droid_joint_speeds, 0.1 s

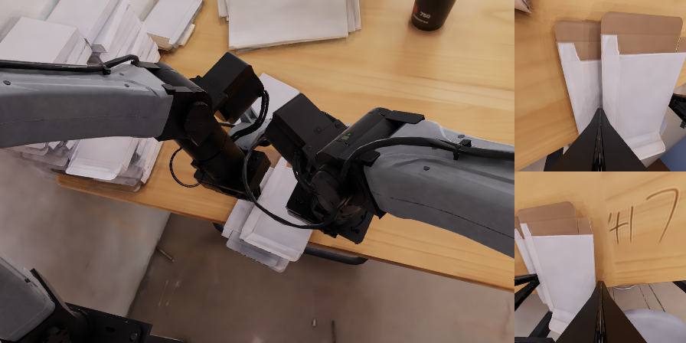R joints 53 109 74 -45 3 68, 236 -12 42, 14 10 -99, -25 -96 -13, 0. L joints -30 102 58 -37 19 -17, 259 101 25, -4 -35 -94, -24 -91 35, 0. Camera 40 -10 558, 43 19 -88, 23 -97 -10

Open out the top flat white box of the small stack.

[0.00, -0.01, -0.01, 0.02, 0.00, 0.00, 1.00, 0.02, -0.03, -0.01, -0.02, 0.00, 0.01, 1.00]
